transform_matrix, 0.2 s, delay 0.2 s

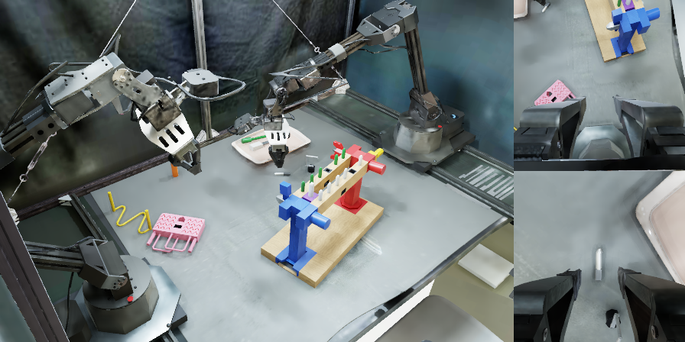R 166 -69 50, 0 -1 -100, 79 -62 0, 33. L -11 295 304, -3 -46 -89, -100 9 -1, 29. Camera -573 586 755, 63 -49 -60, -62 -79 0
right matrix: 0.615 0.788 -0.003 0.166 0.788 -0.615 -0.010 -0.069 -0.010 0.004 -1.000 0.050; gripper: 0.033
left matrix: -0.089 -0.996 -0.034 -0.011 -0.885 0.094 -0.456 0.295 0.458 -0.011 -0.889 0.304; gripper: 0.029

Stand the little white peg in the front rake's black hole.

right matrix: 0.613 0.790 0.002 0.167 0.790 -0.613 -0.007 -0.066 -0.005 0.006 -1.000 0.038; gripper: 0.032
left matrix: -0.090 -0.995 -0.034 -0.011 -0.884 0.095 -0.457 0.295 0.458 -0.011 -0.889 0.304
